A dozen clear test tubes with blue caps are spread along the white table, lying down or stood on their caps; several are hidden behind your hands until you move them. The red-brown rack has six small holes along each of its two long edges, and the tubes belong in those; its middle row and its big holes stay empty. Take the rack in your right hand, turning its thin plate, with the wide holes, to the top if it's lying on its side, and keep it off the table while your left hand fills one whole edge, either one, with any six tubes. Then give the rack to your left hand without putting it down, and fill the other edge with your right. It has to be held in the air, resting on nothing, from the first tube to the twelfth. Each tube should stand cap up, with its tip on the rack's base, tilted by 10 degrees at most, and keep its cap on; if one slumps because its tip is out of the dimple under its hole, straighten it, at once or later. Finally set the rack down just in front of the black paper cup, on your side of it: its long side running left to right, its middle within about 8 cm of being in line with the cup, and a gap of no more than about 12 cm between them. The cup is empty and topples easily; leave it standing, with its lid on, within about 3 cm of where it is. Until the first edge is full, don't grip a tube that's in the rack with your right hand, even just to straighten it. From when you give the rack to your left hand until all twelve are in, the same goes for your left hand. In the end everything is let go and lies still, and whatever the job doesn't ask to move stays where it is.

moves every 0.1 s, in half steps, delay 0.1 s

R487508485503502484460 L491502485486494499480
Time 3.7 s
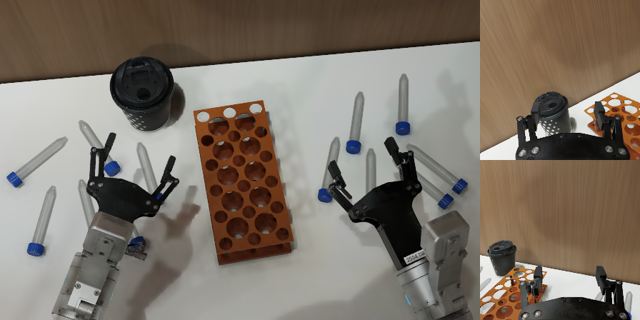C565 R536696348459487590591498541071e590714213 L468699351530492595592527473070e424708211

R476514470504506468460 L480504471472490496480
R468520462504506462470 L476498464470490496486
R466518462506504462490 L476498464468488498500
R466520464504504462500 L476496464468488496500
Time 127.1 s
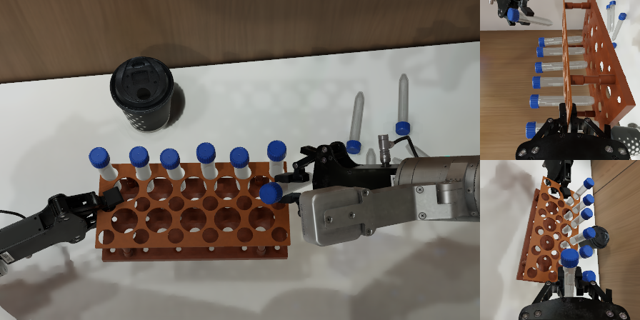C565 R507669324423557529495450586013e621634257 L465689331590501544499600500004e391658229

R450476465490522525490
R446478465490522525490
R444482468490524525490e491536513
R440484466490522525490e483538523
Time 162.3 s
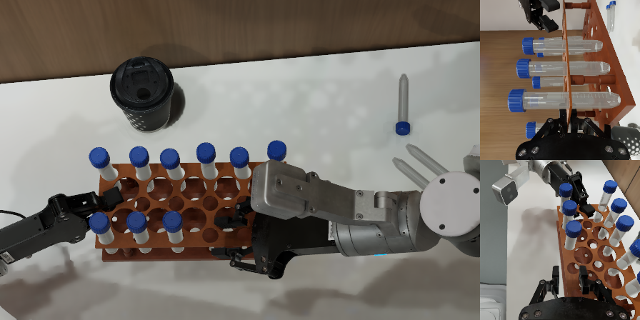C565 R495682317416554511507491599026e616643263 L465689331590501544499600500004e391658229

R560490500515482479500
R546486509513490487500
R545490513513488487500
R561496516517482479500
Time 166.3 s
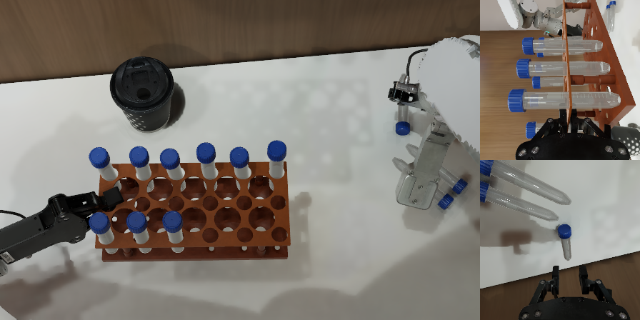C565 R560720379502590544402492521026e583638278 L465689331590501544499600500004e391658229

R499522510506492492500e504520500
R498526504504494496500
R498520504504494496500
R498516504504494494500
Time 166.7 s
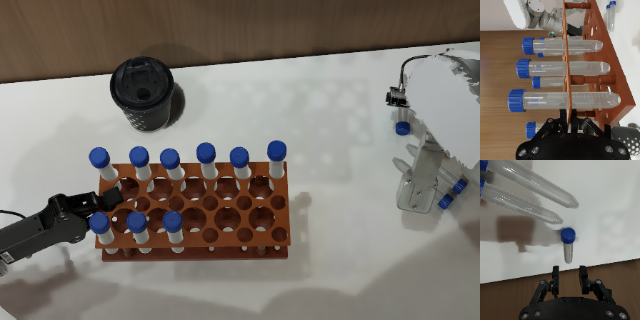C565 R560723380504588547401496516026e583641278 L465689331590501544499600500004e391658229

R498516502502496494500
R496516504502494496500
R496516506504494496500
R498512504
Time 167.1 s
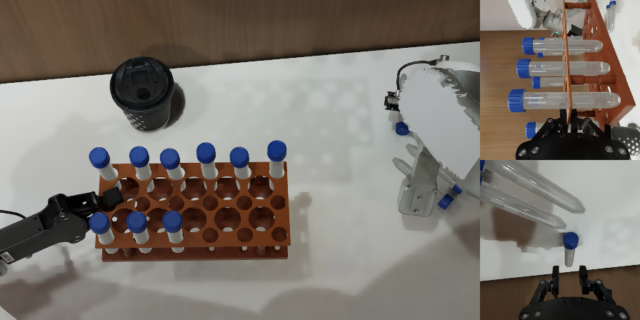C565 R561727382506586551401499513026e582642278 L465689331590501544499600500004e391658229

R494506500
R496500500
R496500500
R496500500
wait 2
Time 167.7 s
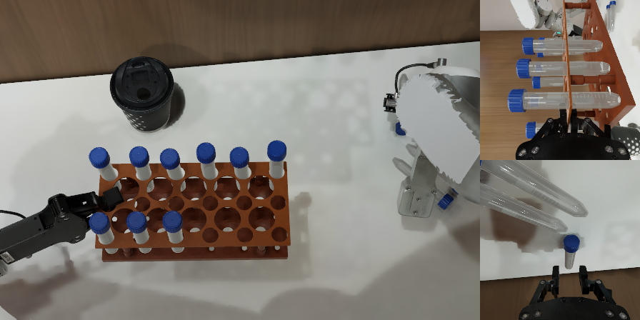C565 R561727382506586551401499512026e582643279 L465689331590501544499600500004e391658229

hold
R498514502
R496526504500502498500
R498536504
R500536506500504500500
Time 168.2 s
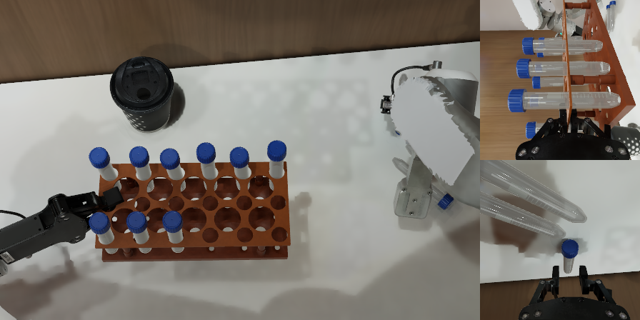C565 R560730383506586551401500513026e580645279 L465689331590501544499600500004e391658229

R504530506
R502524504
R502512502498500500474
R500506498498500500474
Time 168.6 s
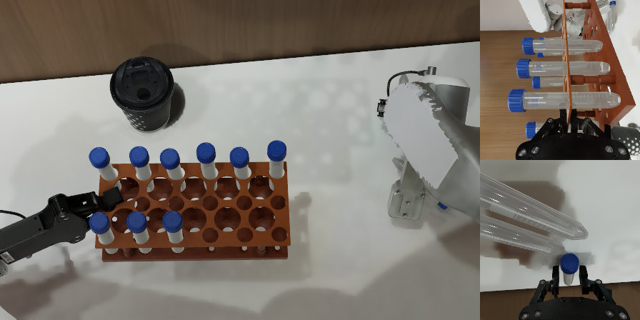C565 R560735384507586551401500514021e576650279 L465689331590501544499600500004e391658229

R500502500500500500486
R500502500500500500488
R502502500500500500488
R500502500500500500488
R500488500
R500474498
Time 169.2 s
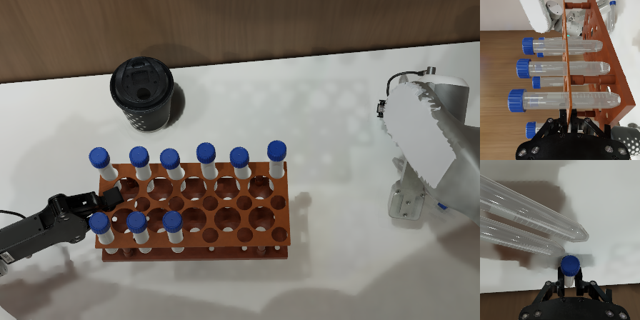C565 R560736384507586550401500514013e575650279 L465689331590501544499600500004e391658229

R502448500
R502428504
R500450506e520480497
R500480504e512500499
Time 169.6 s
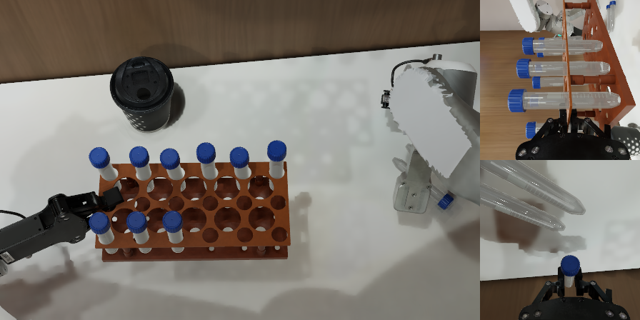C565 R560727384507586550401501514013e578645279 L465689331590501544499600500004e391658229

hold
hold
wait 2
R501470490493510510490
R499440482485518521490
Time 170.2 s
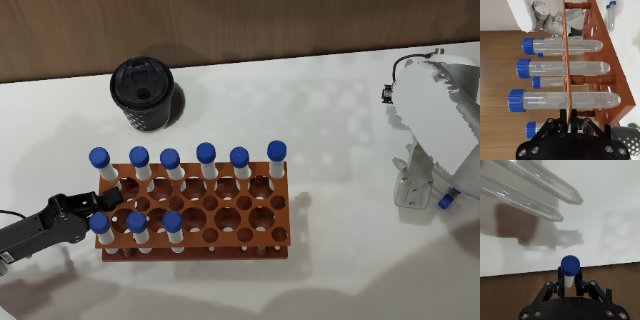C565 R560725382507588547401498516013e581643279 L465689331590501544499600500004e391658229

R493418478484522525490
R492422469486524525490
R482430461484522525490
R483432459484522525490
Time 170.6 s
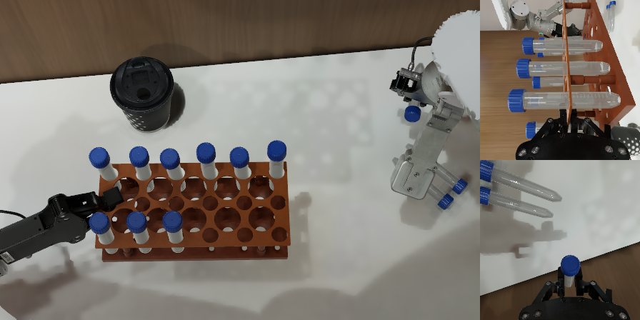C565 R559711375497594535407485534013e585638277 L465689331590501544499600500004e391658229

R475434456484520527490
R475438454484520525490
R469440452484522525490
R465442452484522525490
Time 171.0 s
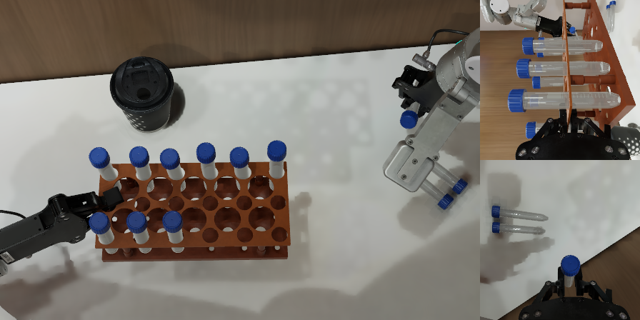C565 R554701366486596525416475549013e591633275 L465689331590501544499600500004e391658229

R463444452484522525490
R461448451484522525490
R459450451484520525490e525466482
R457450451484520525490e523462479
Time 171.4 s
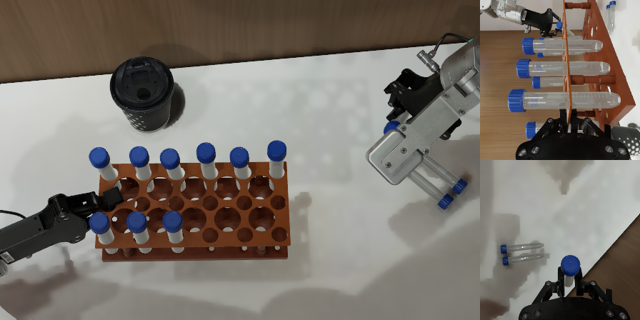C565 R544689353470594515433468567013e599629272 L465689331590501544499600500004e391658229

R463454456485522521490
R459458455485520523490
R472472472491512515490
R470472474491512515490e511478487
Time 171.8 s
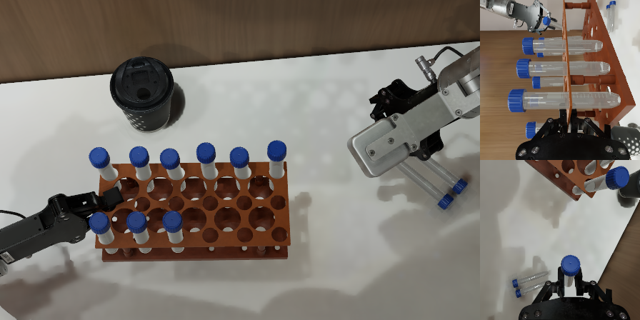C565 R538683346459591511447467578013e603625269 L465689331590501544499600500004e391658229

R456466463487518521490e515476483
R474472474491512511490
R472476472489512513490
R454470463485518521490
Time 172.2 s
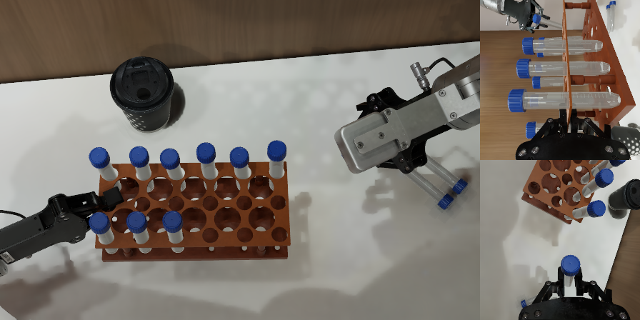C565 R531678339450586508459468585013e605623266 L465689331590501544499600500004e391658229

R466476474491512515490
R466478474491512513490
R452472467487520519490e515490487
R464476474491512515490e511488489
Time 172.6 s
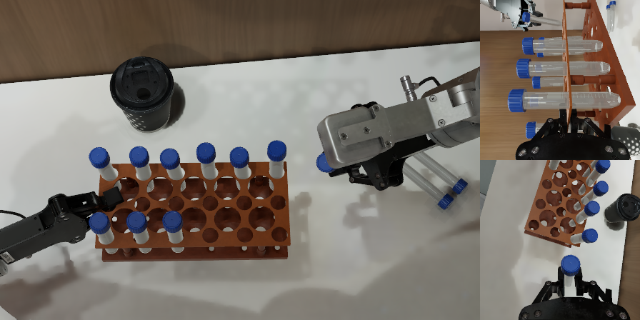C565 R522673333440580506473472592013e608623265 L465689331590501544499600500004e391658229

R465480476491512513490
R452478471485520519490
R462484474489512515490
R462490474489512515490
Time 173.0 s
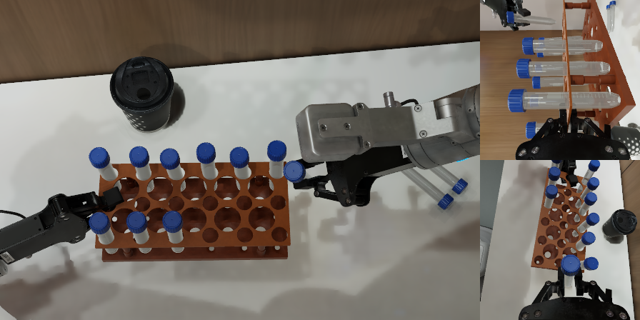C565 R513669327432573507486478597013e611622263 L465689331590501544499600500004e391658229

R448486471485518521490
R461490475489510513490
R463496480491510511490
R455494481489514515490
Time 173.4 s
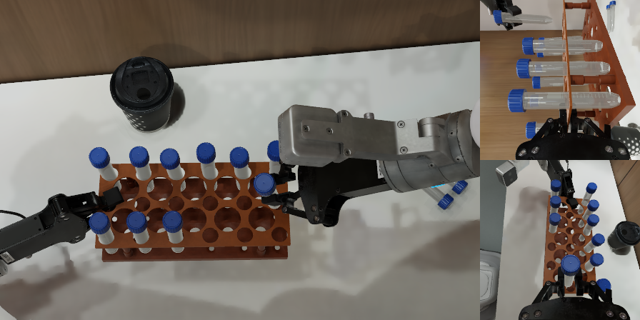C565 R505667323425565509498485599013e613625262 L465689331590501544499600500004e391658229

R457498477487512515490
R477500488493508510490e504522504
R480504493496506506490e502522506
R478506497494508508490
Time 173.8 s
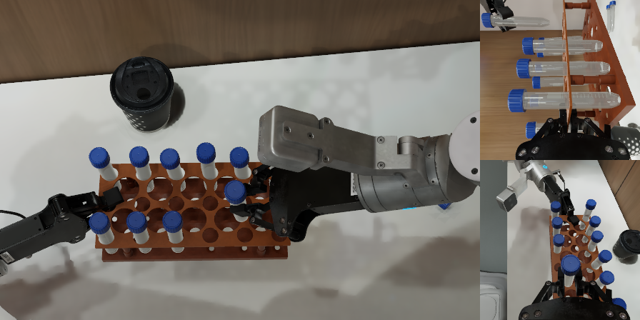C565 R498666320420559511507491599013e613629263 L465689331590501544499600500004e391658229

R476508492494506508490
R480508493494504506490
R482506495496504506490
R484504497496504504490
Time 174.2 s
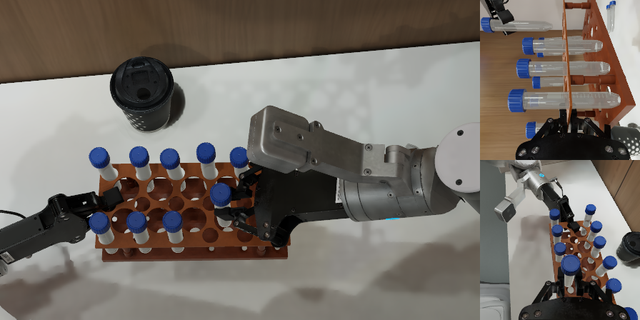C565 R494667319418556512512495599013e613632264 L465689331590501544499600500004e391658229

R484504495496504504490
R484504497496504506490
R488504495
R492502497
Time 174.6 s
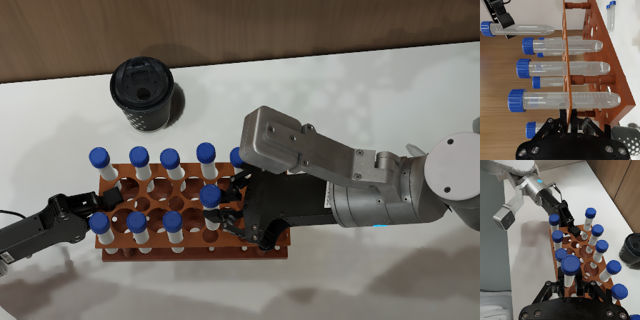C565 R491668319416553513515498599013e612633265 L465689331590501544499600500004e391658229

R496500498
hold
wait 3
R500508498
R500518498
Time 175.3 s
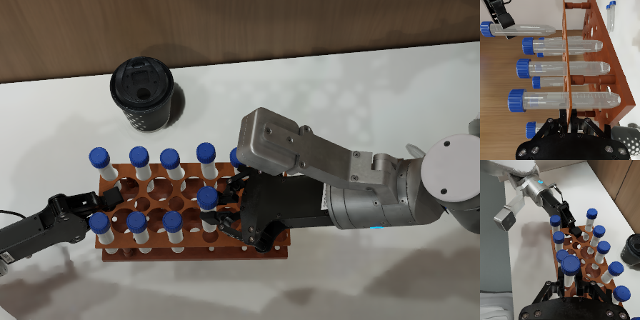C565 R491668318416553513515499599013e612634265 L465689331590501544499600500004e391658229

R502530498
R502538500
R502540500
R502538500
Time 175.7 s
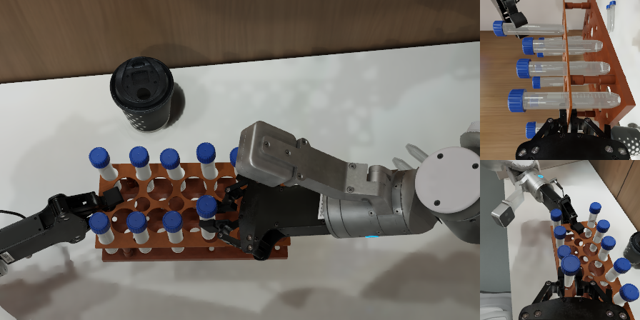C565 R490675318416553513514499599013e612636265 L465689331590501544499600500004e391658229

R502526502
R502522502
R502520502
R502520500
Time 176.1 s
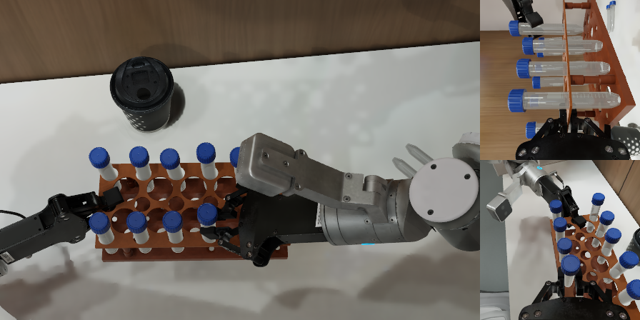C565 R490679318416553513514499599013e612637266 L465689331590501544499600500004e391658229

R502516500
R502516500
R502516502
R502516502
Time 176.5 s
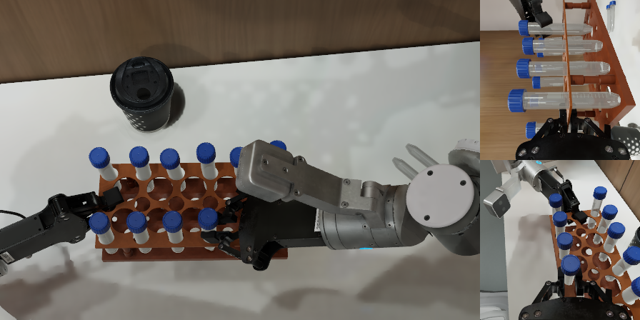C565 R490682318416553513514499599013e612639266 L465689331590501544499600500004e391658229

R502510502500500500514
R502506502500500500514
R502502502500500498512
hold
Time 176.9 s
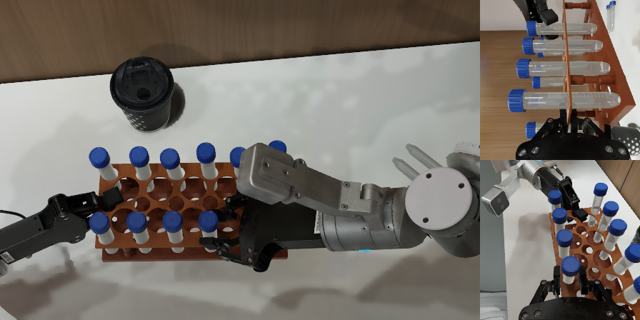C565 R490683318416552513515499599025e612639266 L465689331590501544499600500004e391658229

Re502508500
Re502508500
hold
hold
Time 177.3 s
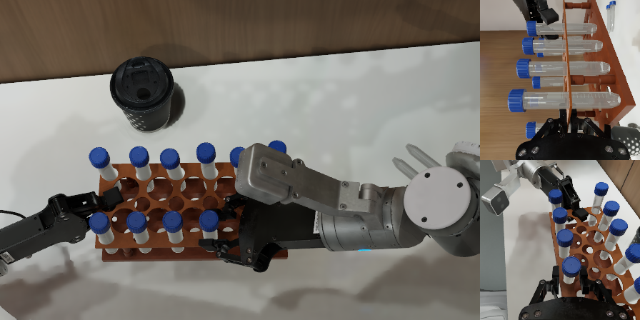C565 R490683318416553513514499599026e612640266 L465689331590501544499600500004e391658229

hold
hold
hold
hold
hold
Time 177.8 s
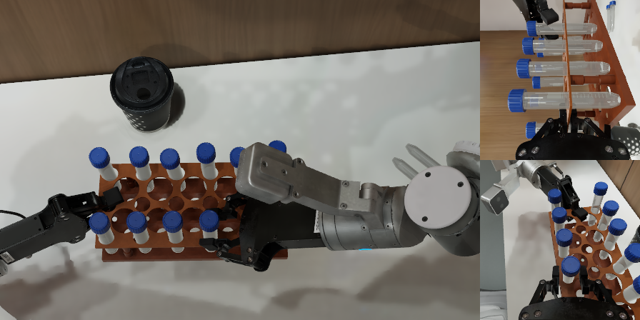C565 R490683318416553513514499599026e613640265 L465689331590501544499600500004e391658229

R528502496
R555502491
R559496492512494495500
R549488491525484488500
R545484493529480486500
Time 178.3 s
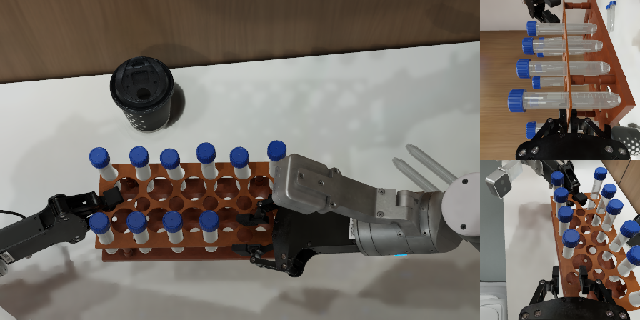C565 R500684317418555513511493599026e618640261 L465689331590501544499600500004e391658229

R546486497529480484500
R548492497527478484500
R548492497525478484500
R552496499525478482500
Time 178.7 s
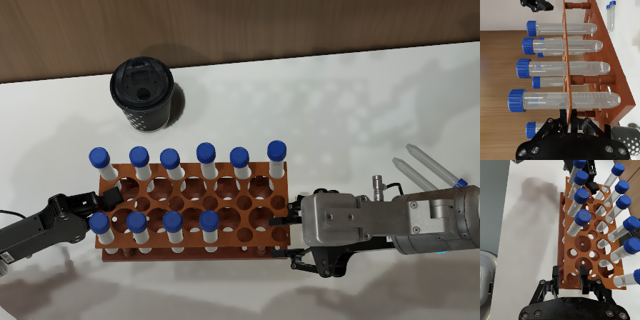C565 R512682315424564511490471595026e623636256 L465689331590501544499600500004e391658229

R550496501525478482500e515498483
R552500501523478483500e513502485
R550500501521476483500
R552504505521476481500
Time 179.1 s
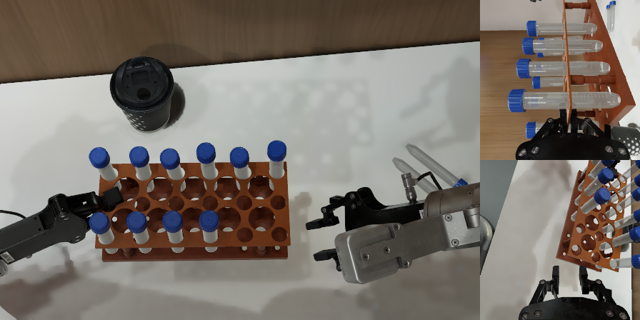C565 R523683315431572510469459586026e625635253 L465689331590501544499600500004e391658229

R552504507521476481500
R554508507519476481500
R554508509519474481500
R551510511517474479500
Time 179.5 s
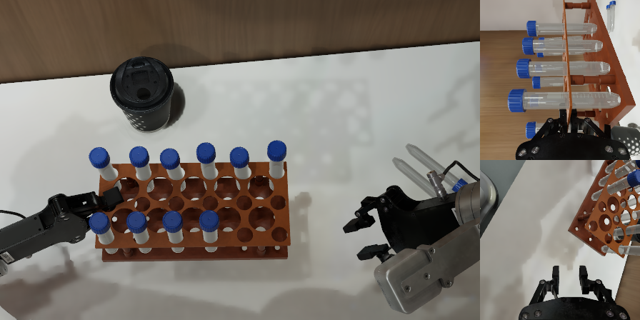C565 R532685316439579509450453573026e626633251 L465689331590501544499600500004e391658229

R551512513517474479500
R549514515517472481500
R549516517515472481500
R547518519513472481500
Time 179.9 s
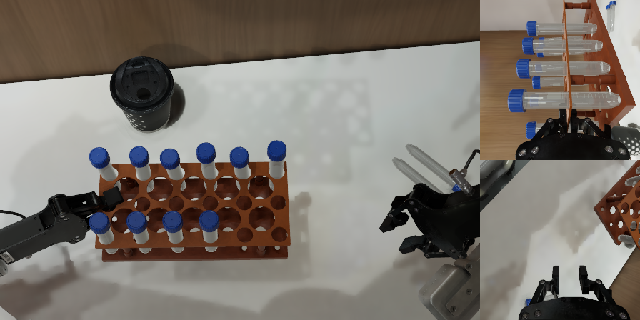C565 R545689319451587508428455552026e626632252 L465689331590501544499600500004e391658229

R545520521513470481500
R545524523513470481500
R543528525511470481500e481478515
R538530526509470483500e477476519
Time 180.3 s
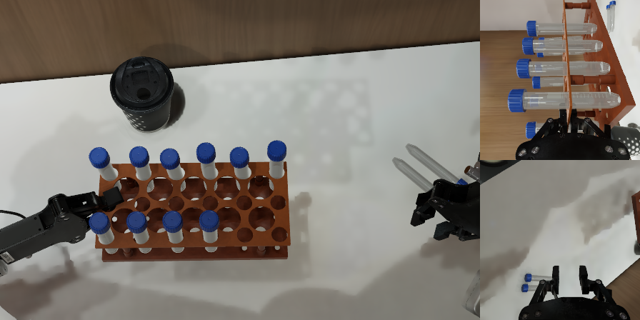C565 R554693323461592507414461533026e624632254 L465689331590501544499600500004e391658229

R538526530511468483500
R534528532509468483500
R530534532507468484500
R524536536507466486500
